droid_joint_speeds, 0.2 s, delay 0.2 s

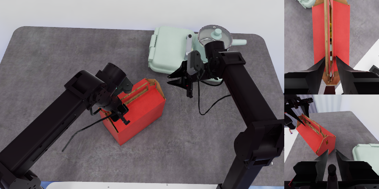R joints 5 111 101 -61 -52 -67, 416 -134 197, 12 81 -58, 99 -15 0, 24. L joints -36 101 102 -73 5 16, 302 57 189, 18 -24 -95, -80 -59 0, 29. Camera 0 2 850, 48 -4 -88, -2 -100 3

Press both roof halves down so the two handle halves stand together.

[0.00, 0.00, 0.00, 0.00, 0.00, 0.00, 0.71, 0.01, -0.04, -0.14, 0.12, 0.02, 0.00, 1.00]
